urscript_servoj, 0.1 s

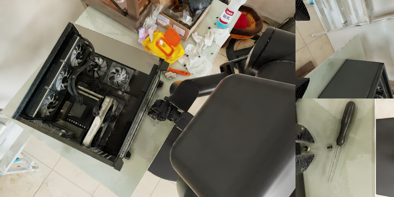R joints 9 -24 39 -120 98 -44 80, 211 -65 17, 25 0 -97, 1 100 0, 22. L joints 58 39 62 -107 37 15 -61, 268 546 265, 71 -41 -58, -50 -87 0, 105. Camera 168 48 897, 11 -17 -98, -84 -54 0
servoj([0.1575, -0.4249, 0.6804, -2.1001, 1.7038, -0.7696, 1.4032]) # right
rq_move(203) # right
servoj([1.0173, 0.6840, 1.0829, -1.8720, 0.6377, 0.2650, -1.0621]) # left
rq_move(0) # left

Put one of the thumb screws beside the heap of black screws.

servoj([0.1658, -0.4266, 0.6822, -2.1180, 1.6996, -0.7686, 1.4201]) # right
rq_move(199) # right
